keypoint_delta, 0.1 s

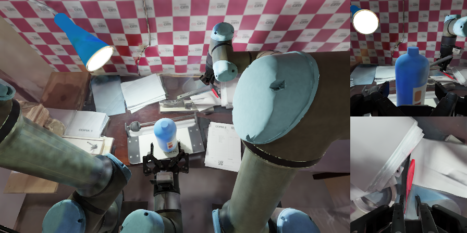R 156 715 537, 0 100 5, -83 3 -56, 24. L -49 578 172, -6 26 96, 100 0 6, 88. Camera 748, -3 90 44, 100 3 0

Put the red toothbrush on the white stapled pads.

R503498499496501495503500501 L500500500
